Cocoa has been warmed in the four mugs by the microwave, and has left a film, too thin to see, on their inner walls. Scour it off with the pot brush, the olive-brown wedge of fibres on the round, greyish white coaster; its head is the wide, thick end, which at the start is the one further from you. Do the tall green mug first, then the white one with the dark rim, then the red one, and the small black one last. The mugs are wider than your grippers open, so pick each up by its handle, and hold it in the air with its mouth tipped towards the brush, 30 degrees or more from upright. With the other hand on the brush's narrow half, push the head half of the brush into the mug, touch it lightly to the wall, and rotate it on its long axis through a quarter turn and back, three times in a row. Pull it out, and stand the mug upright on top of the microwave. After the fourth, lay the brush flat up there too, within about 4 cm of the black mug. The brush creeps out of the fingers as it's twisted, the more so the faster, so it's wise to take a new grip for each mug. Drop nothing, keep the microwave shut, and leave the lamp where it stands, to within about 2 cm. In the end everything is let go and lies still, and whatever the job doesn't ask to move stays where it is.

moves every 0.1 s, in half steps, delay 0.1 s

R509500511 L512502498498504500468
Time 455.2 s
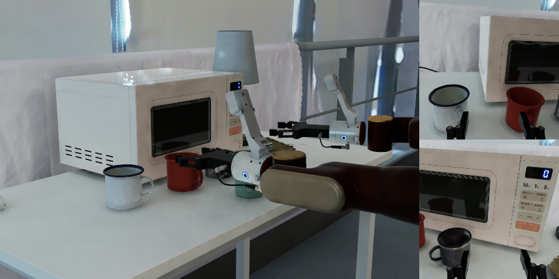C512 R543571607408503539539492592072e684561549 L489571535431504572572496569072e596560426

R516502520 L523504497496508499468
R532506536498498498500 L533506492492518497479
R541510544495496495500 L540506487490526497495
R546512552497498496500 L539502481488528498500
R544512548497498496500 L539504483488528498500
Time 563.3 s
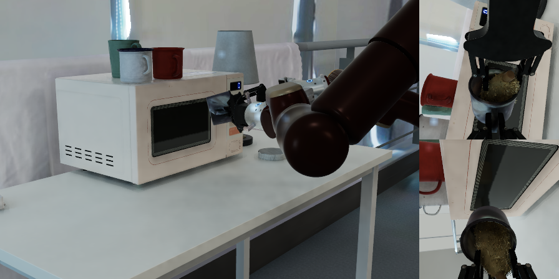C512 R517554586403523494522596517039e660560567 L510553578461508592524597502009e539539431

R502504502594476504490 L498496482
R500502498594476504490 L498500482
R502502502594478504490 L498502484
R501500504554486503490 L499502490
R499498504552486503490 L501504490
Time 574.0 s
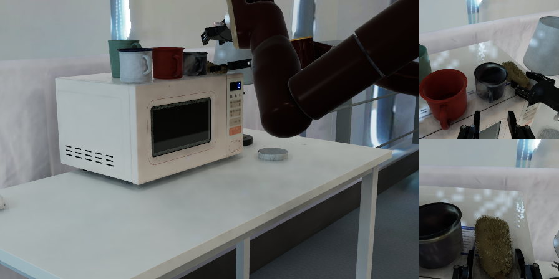C512 R504534649415518549550499587057e643537599 L501513603463535586592500540039e534534475

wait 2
R513492492
R526488485
R543476479
R554468473
R537476483
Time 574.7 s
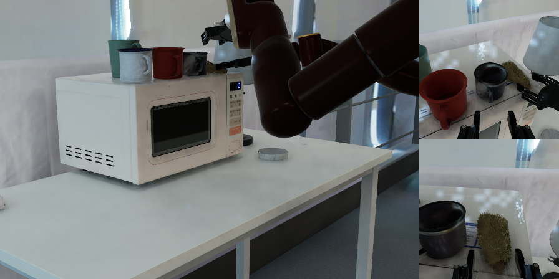C512 R509530645415519549550499587057e647538599 L501513603463535586592500540039e534534475

R541470481
R556456473
R552448472
R543458477
R526478489
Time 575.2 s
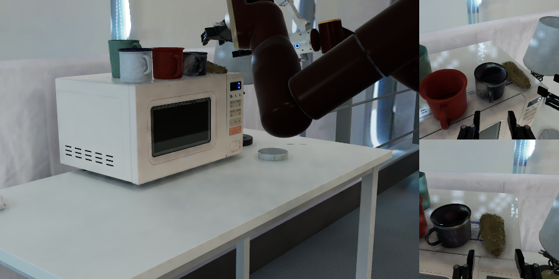C512 R521521638415519549550499587057e656539600 L501513603463535586592500540039e534534475

R510490499
hold
hold
hold
hold
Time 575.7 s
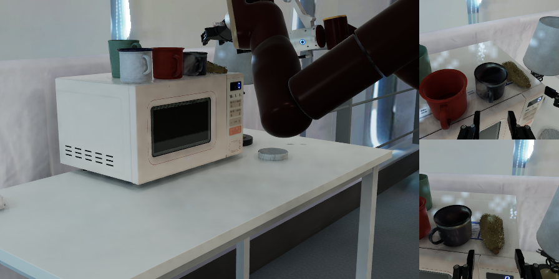C512 R523520638415518549550499587057e657539600 L501513603463535586592500540039e534534475

hold
hold
hold
hold
hold
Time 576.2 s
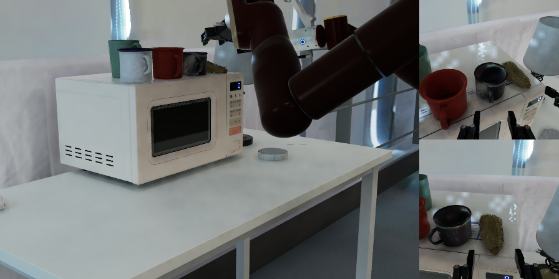C512 R523519638415518549550499587057e657539600 L501513603463535586592500540039e534534475

hold
hold
hold
hold
hold
